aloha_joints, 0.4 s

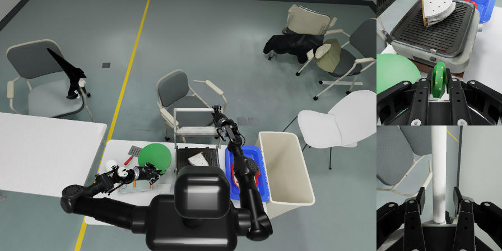R joints 77 2 51 17 -33 -1 -22, 691 -109 363, 85 27 -44, 45 4 89, 45. L joints -40 69 -20 -111 -55 8 24, 295 193 236, 32 -68 -67, -91 -42 0, 22. Camera -135 25 1423, 55 2 -84, 7 -100 2
[-0.698, 1.210, -0.355, -1.929, -0.956, 0.147, 0.427, 0.25, 1.340, 0.035, 0.897, 0.291, -0.582, -0.010, -0.377, 0.52]

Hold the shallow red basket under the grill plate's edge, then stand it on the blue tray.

[-0.698, 1.210, -0.355, -1.929, -0.956, 0.147, 0.426, 0.20, 1.120, -0.297, 0.869, 1.142, -0.516, -0.391, -0.670, 0.53]
